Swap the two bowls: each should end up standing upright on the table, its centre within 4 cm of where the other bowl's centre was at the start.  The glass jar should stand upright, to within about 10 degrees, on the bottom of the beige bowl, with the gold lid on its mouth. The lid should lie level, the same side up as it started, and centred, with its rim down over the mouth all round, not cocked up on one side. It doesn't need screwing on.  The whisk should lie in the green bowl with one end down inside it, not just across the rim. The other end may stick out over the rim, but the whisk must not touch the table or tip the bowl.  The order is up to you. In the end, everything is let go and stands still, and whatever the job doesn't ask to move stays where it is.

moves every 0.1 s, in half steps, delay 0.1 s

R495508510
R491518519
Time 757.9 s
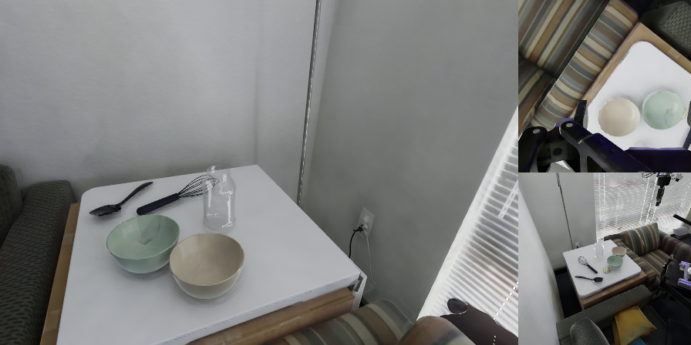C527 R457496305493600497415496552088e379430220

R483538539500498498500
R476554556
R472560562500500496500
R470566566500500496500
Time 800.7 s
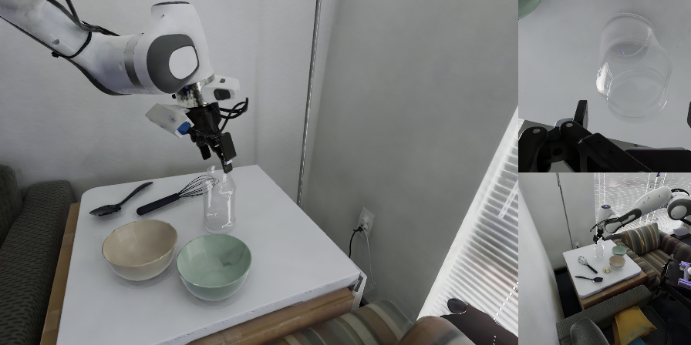C527 R480580409520597515436502576088e414481299

R507498512502494502500
R507500512502494502500
R507500510502494502500
R507500510502494502500
R507500510502494502500
R507500510502494502500
R507500510502494502500
R507500510
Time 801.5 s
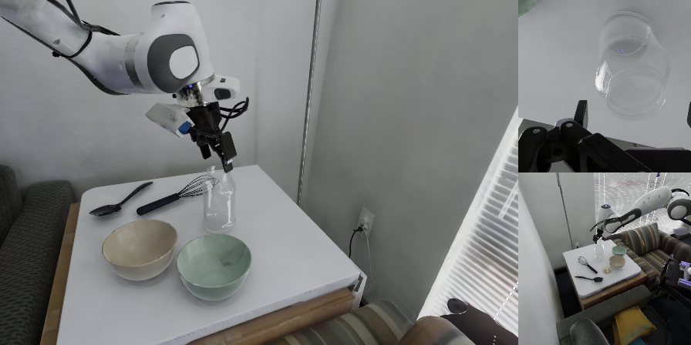C527 R481580410520597515435501576088e414482299

R507502508
R502502506
R500502504
hold
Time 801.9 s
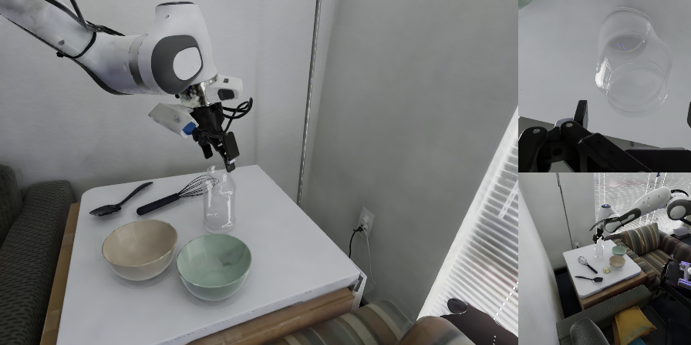C527 R482580410519597516434501575088e415482299

hold
hold
hold
hold
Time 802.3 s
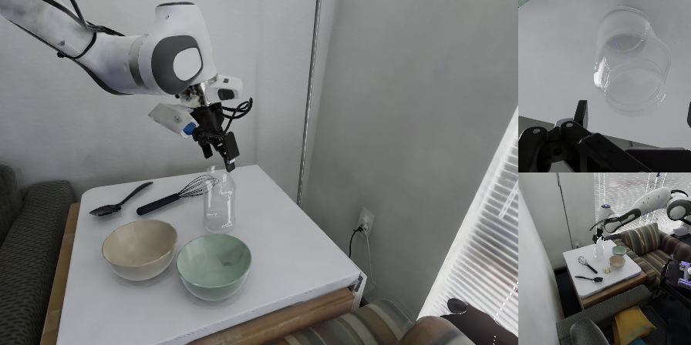C527 R482580411519597517434500575088e415483299

hold
R496512498
R494522498
R494534498
R494540498
R498528502502500500460
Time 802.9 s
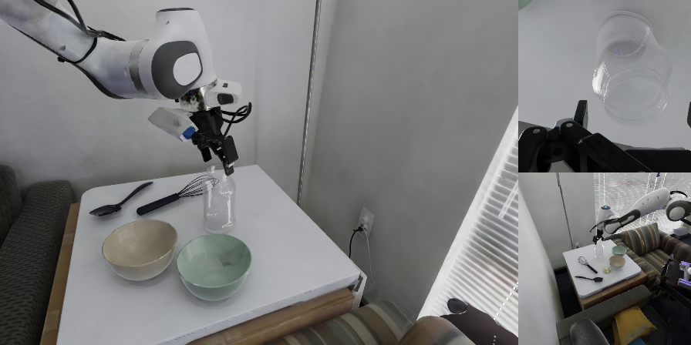C527 R481584410518597516433501575088e415484299

R500516502502500498460
R500504504502500498460
R500498504502500498460
R500496504502500498460
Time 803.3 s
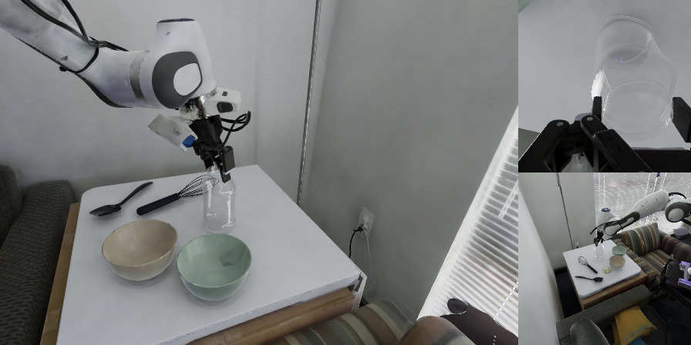C527 R480587410518597516433501574060e415486300

R500496504502500498460
R500496504502500498460
R500496504502500498460
R500496502
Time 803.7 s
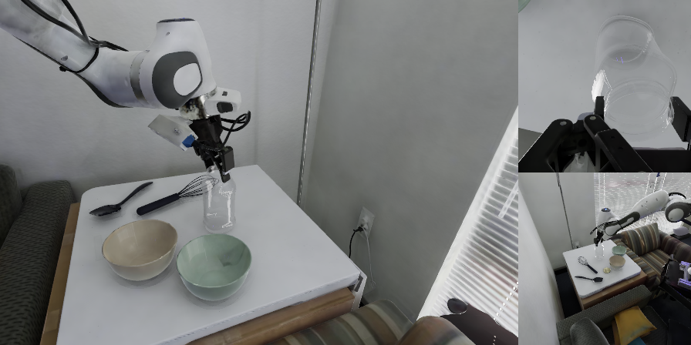C527 R480587410518597516433500574060e415486300

R500496502
R500496500
R500496500
R500484500
R500472500
R498438496500504500490
R496404494500506500490
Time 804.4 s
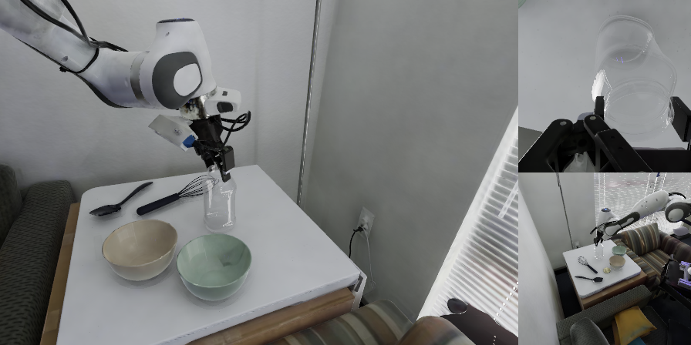C527 R481586411519597517433500574060e415484299

R476380472498522500490
R456368445496538502490
R437388420494546502490
R423412401492546503490
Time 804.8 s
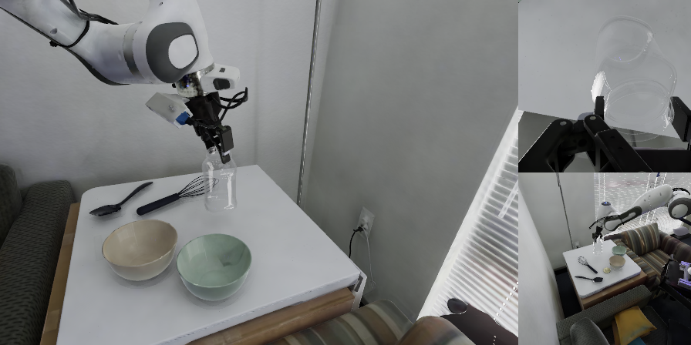C527 R479570412522596518442498581060e411477297

R427436395492542503490
R428452385492542503490
R432460380492544501490
R436464386494542500490
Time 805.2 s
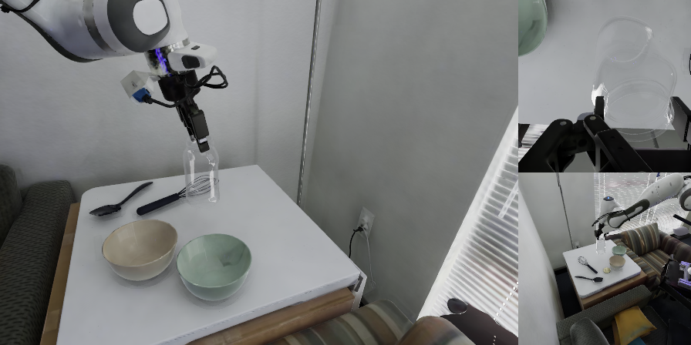C527 R468564402522597512458498591060e403464293

R434466386494542498490
R432468386496542498490
R435470392496540498490
R433476392498540498490
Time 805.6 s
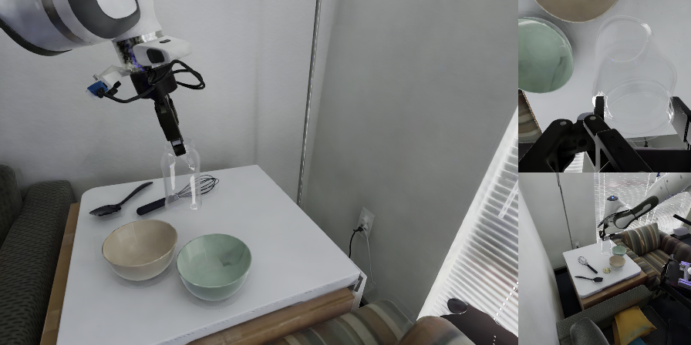C527 R459562392524597506476500597060e397455287

R433482390498540498490
R437486394498538498490
R441504400500536498490
R446522407500532498490
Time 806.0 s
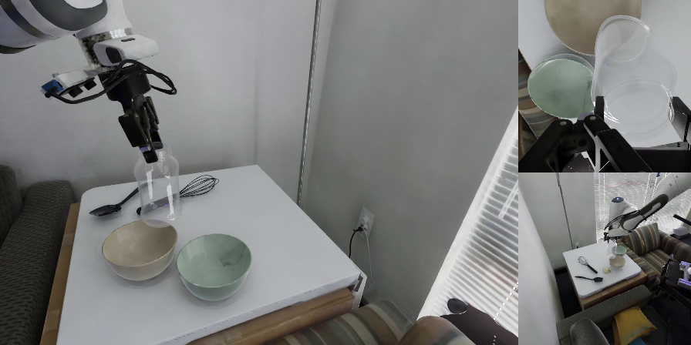C527 R450563381524597501493501600060e392449282

R454532417500528496490
R472538436500520496490
R485536455502514496490
R496530468502508496490
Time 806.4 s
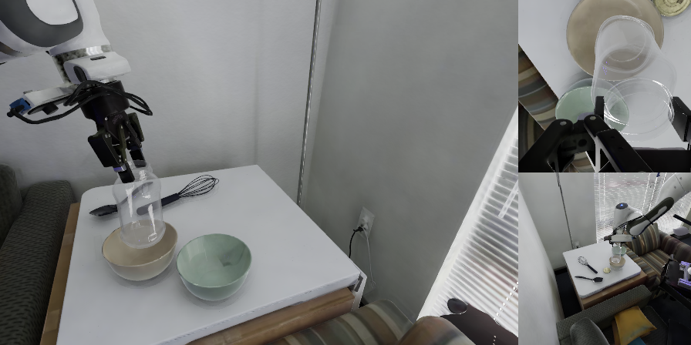C527 R444570373524597498503502600060e389447280

R505524478502506496490
R507522484502504496490
R507518485502504496490
R507510487500506496490
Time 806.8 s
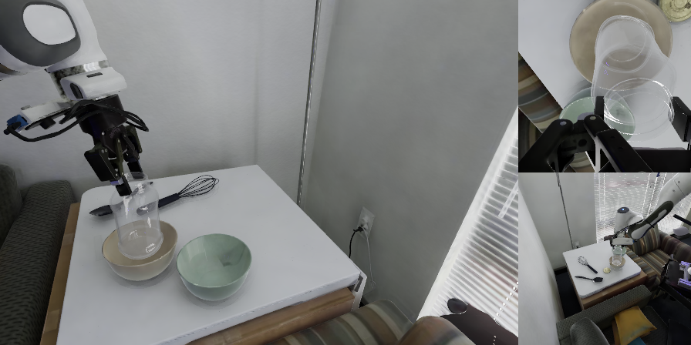C527 R443575372524597498503501600060e389448281

R505508486500506496490
R505506488500506496490
R505508490
R505510490
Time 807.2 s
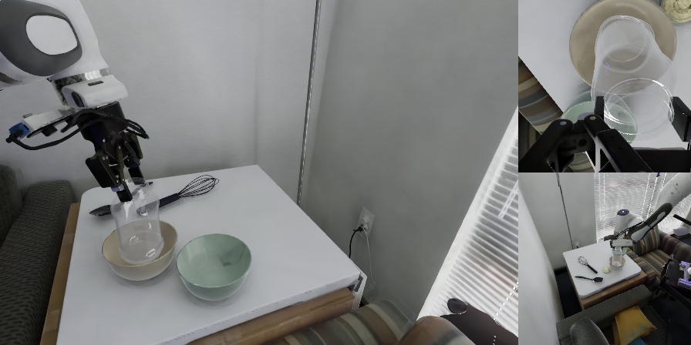C527 R443578372524597498504501600060e389449282

R505506490
R505500490
R505494490
R505490490
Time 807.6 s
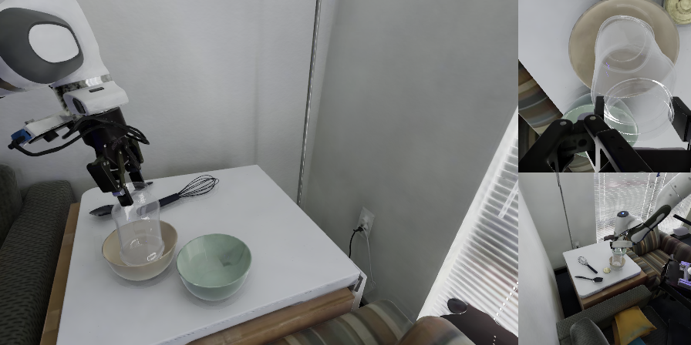C527 R443580372524597498504501600060e389450283

R503490490
R501490492
R497492492
R495492492
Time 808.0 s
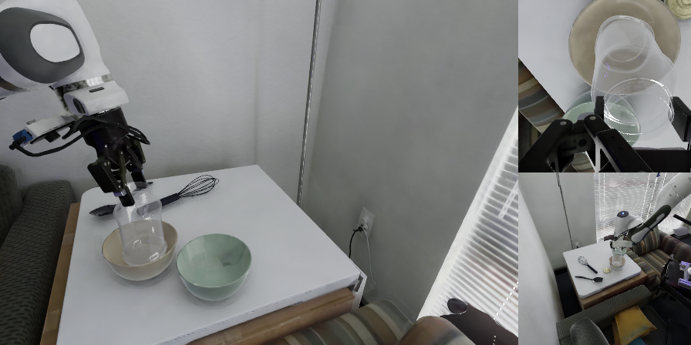C527 R445579371525597497506501600060e389450283

R495492492
R495492492
R495492492
R495492492
R496494494
R498496494
